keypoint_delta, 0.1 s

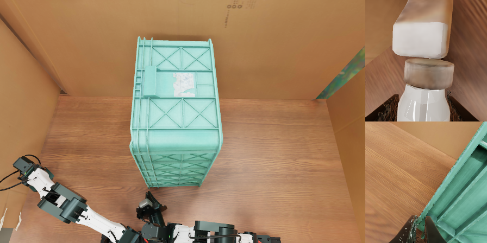R -175 1073 168, -37 19 91, 84 -35 41, 3. L -716 1134 235, -45 89 -3, 56 30 77, 43. Camera 1178, -2 90 44, 100 2 0

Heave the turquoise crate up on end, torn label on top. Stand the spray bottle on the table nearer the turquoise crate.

R500500500504498502497501498 L526462500453472498500499566
